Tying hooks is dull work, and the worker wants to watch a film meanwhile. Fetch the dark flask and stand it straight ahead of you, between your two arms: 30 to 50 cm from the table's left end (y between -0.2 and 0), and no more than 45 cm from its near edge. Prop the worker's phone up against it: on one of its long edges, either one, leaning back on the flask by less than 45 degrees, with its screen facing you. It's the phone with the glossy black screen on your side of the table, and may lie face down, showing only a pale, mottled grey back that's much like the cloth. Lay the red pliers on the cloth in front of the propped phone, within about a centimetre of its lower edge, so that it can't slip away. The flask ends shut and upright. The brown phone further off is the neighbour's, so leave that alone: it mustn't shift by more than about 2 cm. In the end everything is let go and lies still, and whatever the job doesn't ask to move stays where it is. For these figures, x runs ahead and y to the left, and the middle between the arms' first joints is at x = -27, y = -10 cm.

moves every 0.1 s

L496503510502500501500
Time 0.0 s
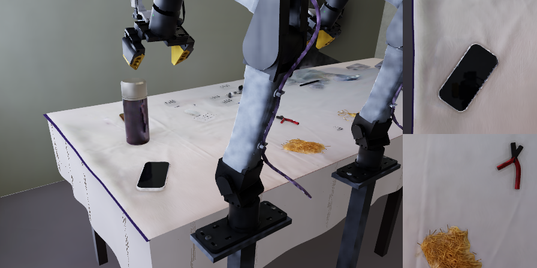C522 R585537519471587541582500557093 L472536442473587541583499556093

L492506520503500503500
L487510533506500504500
L483511542508500506500
L480509544509498506500
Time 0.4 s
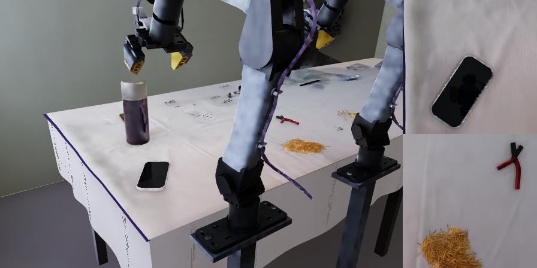C522 R585537519471587541582500557093 L471541450474586544584498554093

L478506546510498508500
L476505548511497508500
L476505548512497509500
L476506549512497508500
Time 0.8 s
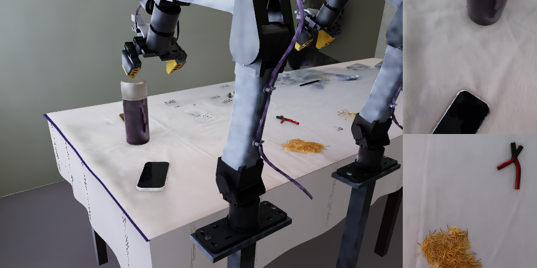C522 R585537519471587541582500557093 L467545461470582549584499554093

L476505550512498509500
L477503549512498509500
L482499537510498507500
L484498532510498507500
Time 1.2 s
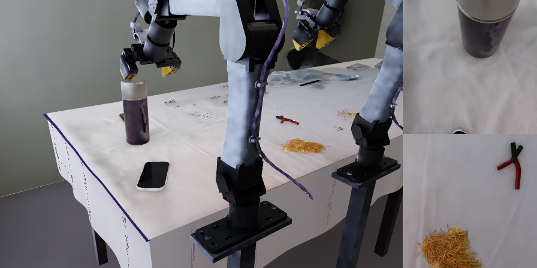C522 R585537519471587541582500557093 L462549474466576555584499554093

L485497529510498506500
L486499529509498506500
L487501528507498505500
L489501524506498504500
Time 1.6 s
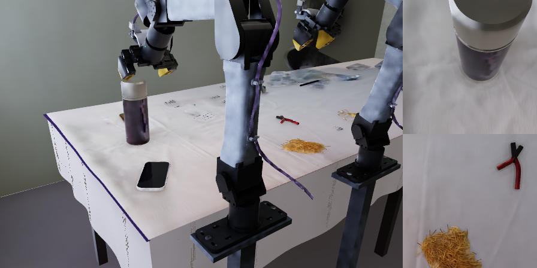C522 R585537519471587541582500557093 L459551481463572558584500554093

L491499519506499504500
L492497516506499503500
L493497516505499503500
L494499516505499503500
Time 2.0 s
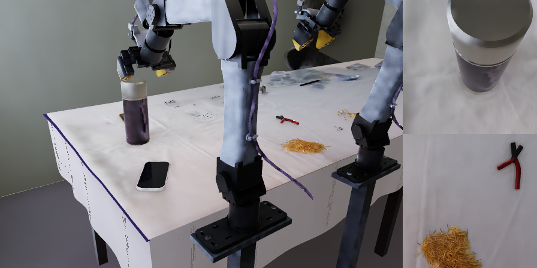C522 R585537519471587541582500557093 L457551484461570560584500554093

L494500517505499503500
L494499516505499503500
L495498513504498502500
L496499510503498502500
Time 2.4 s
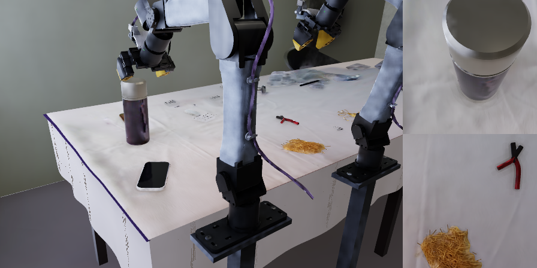C522 R585537519471587541582500557093 L456552486461569561584500554093

L497498508503499502500
L497496508503499502500
L497497507503499501500
L497497507503499501500
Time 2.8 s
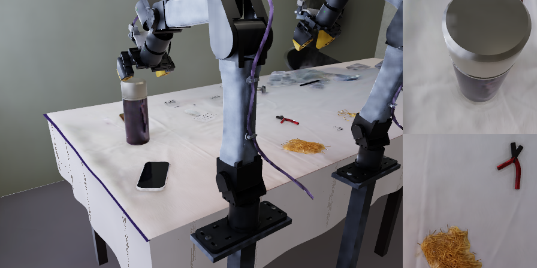C522 R585537519471587541582500557093 L456552487460568561584500554093

L497498506503499501500
L498498505
L499498503
hold
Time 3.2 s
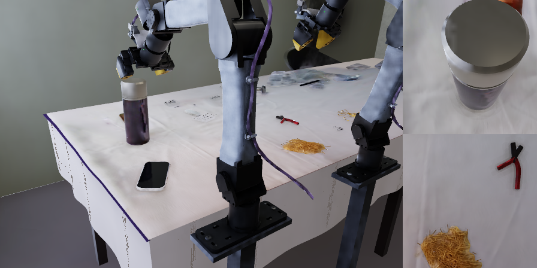C522 R585537519471587541582500557093 L455551489459566563584500555093

hold
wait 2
L498505509
L496509520
L492515530
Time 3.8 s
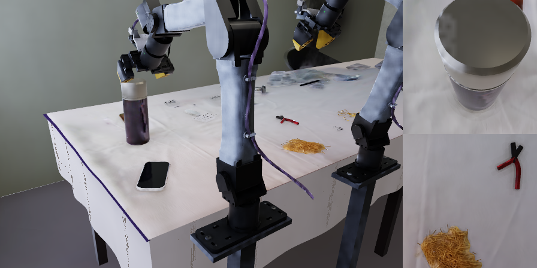C522 R585537519471587541582500557093 L455554490460567562584500555093

L487513536
L488499527504499503500
L485495524505499504500
L484494523505499504500
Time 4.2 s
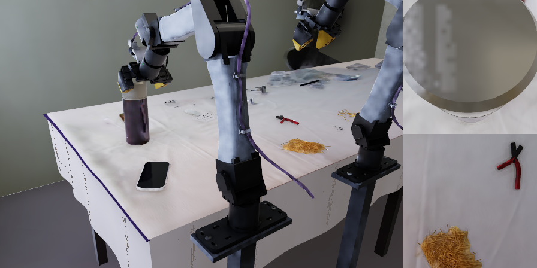C522 R585537519471587541582500557093 L453564499461570560584500555093

L485493521505500503500
L486498519504500502500
L488498516504500502500
L487495517504500503500
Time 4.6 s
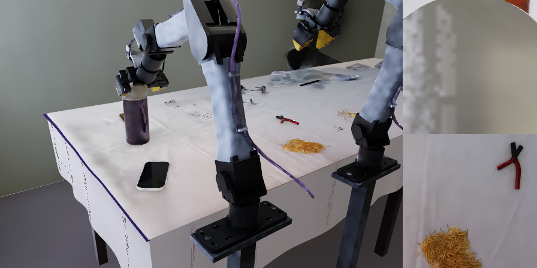C522 R585537519471587541582500557093 L450568503460570560584500555093

L488493516504500503500
L489491513504500502500
L491490511504500502500
L491490510504500502500
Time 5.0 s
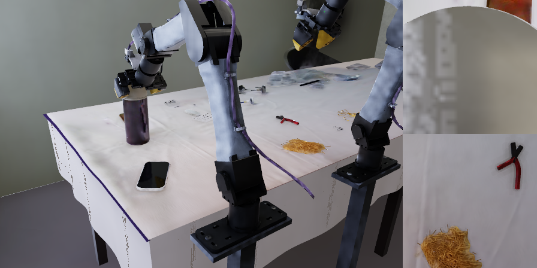C522 R585537519471587541582500557093 L448570507460569560584500555093

L491491510504500502500
L491492511503500502500
L491493511503500502500
L492491509503500502500
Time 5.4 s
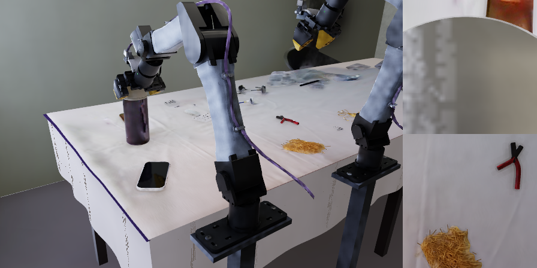C522 R585537519471587541582500557093 L447572509460569561584500555093

L493489506503500502500
L494487505503500502500
L494486505503500502500
L494486505503500502500
L494487504503500502500
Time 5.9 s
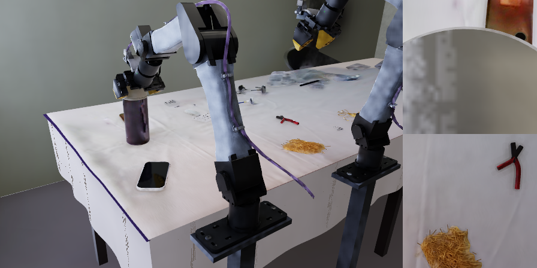C522 R585537519471587541582500557093 L446571510459568562584500555093

L496490503
L498496501
L499498500
hold
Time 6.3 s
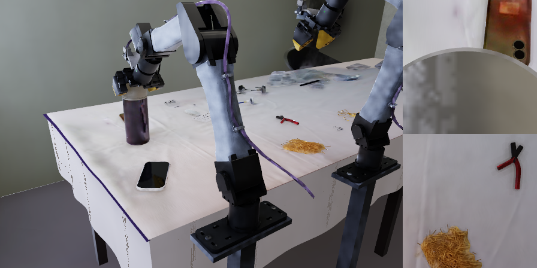C522 R585537519471587541582500557093 L446569510459566562584500555093

hold
L500499500500500500462
L500500500500500500462
L501500500500501500476
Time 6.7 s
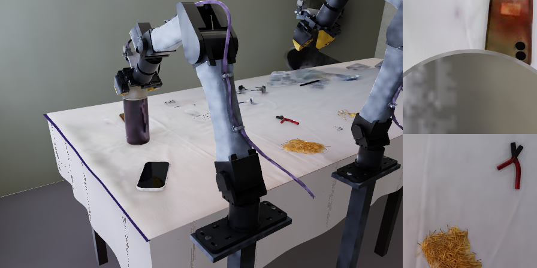C522 R585537519471587541582500557093 L445569510458566562583500555080

L501500500500501499476
L501500500500501499476
L501488500
L501476500
L514464500500503500490
L526453499502506501490
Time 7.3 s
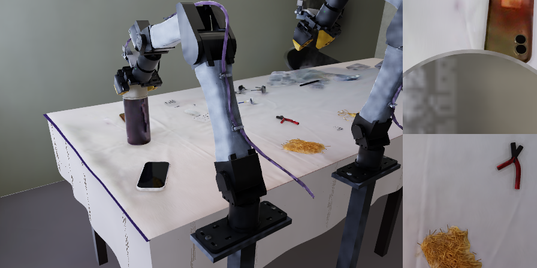C522 R585537519471587541582500557093 L446569510461570559583501555080

L538454501504509502490
L549455503507511503490
L557456502508513504490
L548457499509511504490
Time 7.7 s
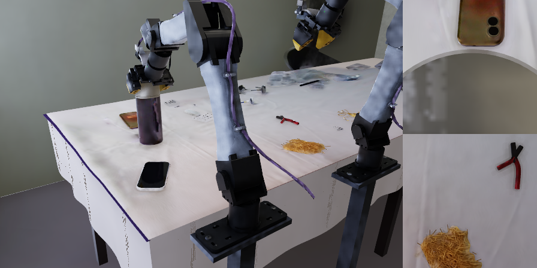C522 R585537519471587541582500557093 L458568511467573559588501548080

L544457498510511504490
L542459498511511504490
L546458498512511505490
L539458500512510505490
